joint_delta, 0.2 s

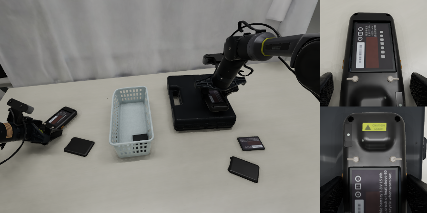R joints 4 120 -88 0 44 1, 480 -270 93, 32 2 -95, 4 -100 -1, 69. L joints 17 123 -52 73 -36 -33, 437 309 19, 64 -38 -67, -51 -86 0, 89. Camera -13 -37 516, 72 -6 -69, -9 -100 0

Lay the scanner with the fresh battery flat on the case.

R490512475489493522489 L500500500500500500501
